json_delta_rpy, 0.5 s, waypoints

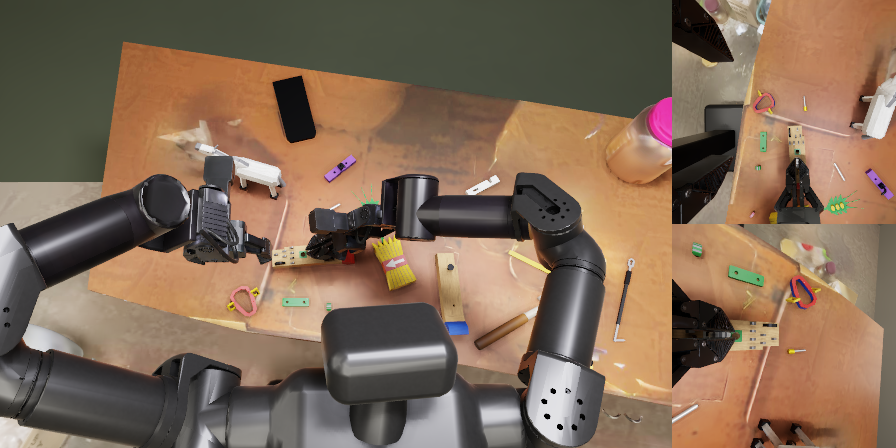R 374 95 71, -4 58 -82, 100 9 1, 6. L 291 240 292, 0 1 -100, 0 -100 -1, 103. Camera 13 58 1315, 32 -1 -95, -1 -100 1

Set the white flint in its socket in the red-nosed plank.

{"right": {"position": {"x": 0.2, "y": -7.1, "z": -8.6}, "rotation": {"roll": 3.4, "pitch": 1.1, "yaw": -0.5}, "grip": 0.00}, "left": {"position": {"x": 0.1, "y": 0.0, "z": 0.0}}}
